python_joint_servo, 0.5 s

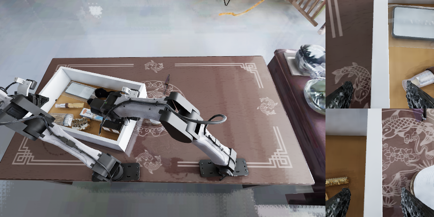R joints 68 132 111 -66 40 84, 276 151 80, 61 -22 -76, -32 -95 1, 61. L joints 59 146 135 -69 40 73, 358 629 81, 62 -21 -76, -30 -95 1, 63. Camera -119 13 746, 50 1 -87, -4 -100 -3
right.servo_j([1.179, 2.310, 1.942, -1.145, 0.704, 1.465])
right.gripper.move(0.061)
left.servo_j([1.038, 2.541, 2.350, -1.196, 0.693, 1.270])
left.gripper.move(0.063)

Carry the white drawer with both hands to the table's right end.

right.servo_j([1.179, 2.309, 1.942, -1.150, 0.705, 1.465])
right.gripper.move(0.030)
left.gripper.move(0.030)
